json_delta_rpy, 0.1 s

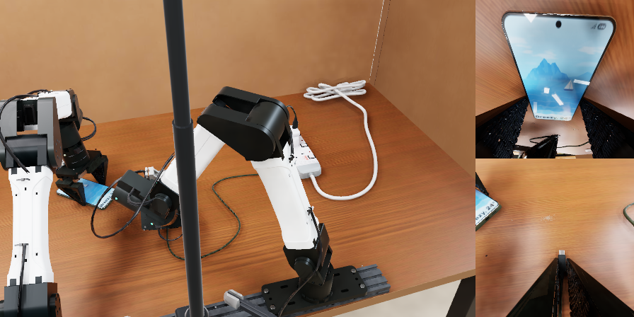R 305 -12 14, 69 -13 -71, -17 -99 1, 10. L 439 153 14, -15 -18 -97, 78 -63 0, 72. Camera -551 63 820, 76 -22 -61, -28 -96 0

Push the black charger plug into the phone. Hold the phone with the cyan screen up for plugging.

{"right": {"position": {"x": 0.5, "y": 0.2, "z": 4.8}, "rotation": {"roll": 0.2, "pitch": -0.1, "yaw": 1.3}, "grip": 0.00}, "left": {"position": {"x": -1.2, "y": -0.9, "z": 6.1}, "rotation": {"roll": 0.6, "pitch": 0.2, "yaw": 0.3}, "grip": 0.62}}
